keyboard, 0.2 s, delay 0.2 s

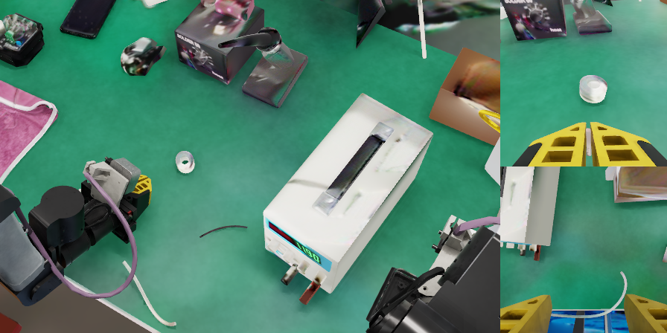R 187 645 177, 24 88 41, 87 0 -50, 52. L -174 893 456, 59 30 75, 79 0 -62, 3. Camera 947, 0 88 48, 100 0 0

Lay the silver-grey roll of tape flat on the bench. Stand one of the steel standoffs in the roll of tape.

R> x1 L> d1 x3
